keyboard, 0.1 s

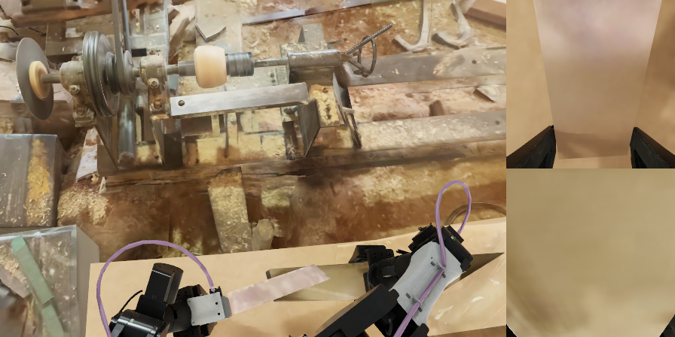R 221 903 89, -43 90 -5, 7 -2 -100, 75. L -96 948 30, 52 85 12, 25 -2 -97, 50. Camera 1011, 0 93 36, 100 0 0

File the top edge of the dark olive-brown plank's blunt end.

R> x41 L> d15 r12 w2 e2 x4
